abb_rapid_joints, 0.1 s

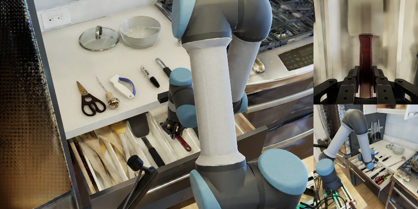R joints -196 -49 128 -173 -89 -14, 488 6 -111, 6 0 -100, -3 -100 0, 18. Camera -374 508 982, 65 -32 -69, -44 -90 0
MoveAbsJ [-195.6,-49.1,128.0,-172.6,-89.4,-13.8], vmax, fine, tool0;
g_MoveTo 17.6;

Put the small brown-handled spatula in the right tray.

MoveAbsJ [-195.6,-48.7,128.3,-174.3,-89.2,-13.8], vmax, fine, tool0;
g_MoveTo 0.1;
